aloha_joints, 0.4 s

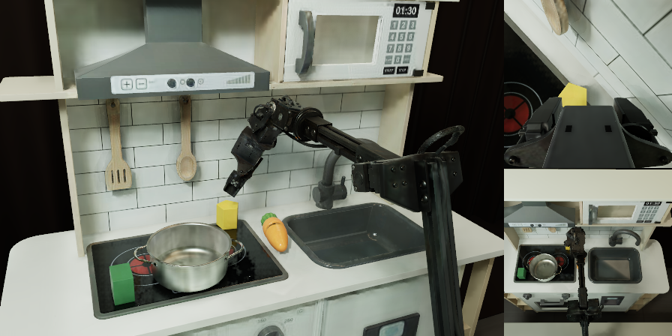R joints 2 21 -23 13 65 -48, 453 48 85, 44 23 -87, 69 -70 17, 50. Camera -203 329 391, 84 -39 -37, -41 -91 3
[0.034, 0.364, -0.399, 0.234, 1.137, -0.834, 0.99]

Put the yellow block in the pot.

[0.093, 0.537, -0.546, 0.162, 1.340, -0.727, 1.00]
